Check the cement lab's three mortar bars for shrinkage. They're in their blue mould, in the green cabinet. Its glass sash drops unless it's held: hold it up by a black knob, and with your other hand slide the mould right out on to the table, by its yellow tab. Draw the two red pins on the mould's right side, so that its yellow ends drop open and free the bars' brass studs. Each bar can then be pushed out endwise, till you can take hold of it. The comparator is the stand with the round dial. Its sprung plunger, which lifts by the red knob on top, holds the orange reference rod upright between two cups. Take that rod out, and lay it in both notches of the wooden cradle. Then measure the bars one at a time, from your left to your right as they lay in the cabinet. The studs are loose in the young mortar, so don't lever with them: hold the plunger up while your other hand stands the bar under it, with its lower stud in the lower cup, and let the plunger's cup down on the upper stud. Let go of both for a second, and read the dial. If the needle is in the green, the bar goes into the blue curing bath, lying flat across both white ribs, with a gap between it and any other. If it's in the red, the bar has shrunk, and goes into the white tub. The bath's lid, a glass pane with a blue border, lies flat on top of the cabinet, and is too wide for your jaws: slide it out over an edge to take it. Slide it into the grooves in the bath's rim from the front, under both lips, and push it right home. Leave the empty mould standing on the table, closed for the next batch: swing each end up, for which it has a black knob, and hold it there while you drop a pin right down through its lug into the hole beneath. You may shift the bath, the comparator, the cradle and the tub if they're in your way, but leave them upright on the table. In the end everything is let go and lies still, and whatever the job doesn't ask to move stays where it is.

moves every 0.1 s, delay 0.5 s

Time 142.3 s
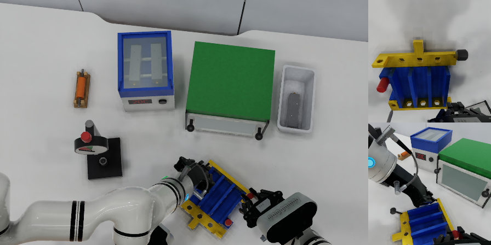C571 R533734290459571558582500558013e603658207 L511743305536582544423500564013e429663268

hold
hold
R500501500
R500503500
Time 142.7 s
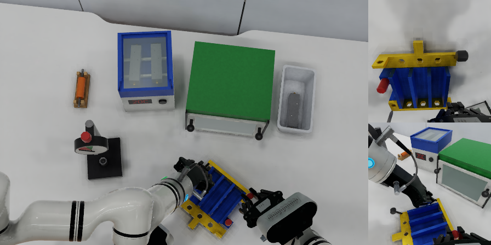C571 R533734290459571558582500558013e603658207 L511743305537582544423500564013e429663268

R500504500
R498504500
R498506500
R498509499
R499510499
R498510499
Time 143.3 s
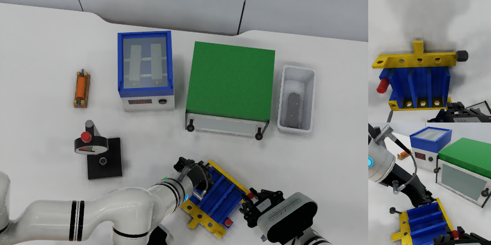C571 R533735290459571558582500558013e602658207 L511743305537582544423500564013e429663268

R500513499
R500516500
R501511500500500500514 Le501497504
R501504500500500499511 Le501497504
